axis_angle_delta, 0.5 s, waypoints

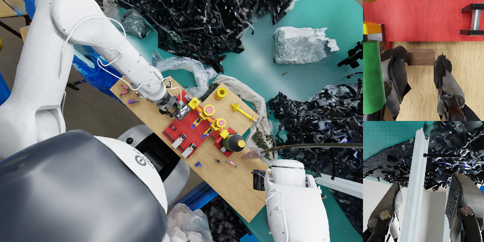R 415 -425 285, 27 -48 -83, 76 64 -12, 51. L 305 75 88, 1 -49 -87, -100 1 -1, 29. Camera 241 -31 985, 6 6 -100, 69 -73 0

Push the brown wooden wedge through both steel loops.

right position: 0.0 0.0 0.0; rotation: 0.89 -0.43 0.17 0.1; gripper: 5.1
left gripper: 4.4
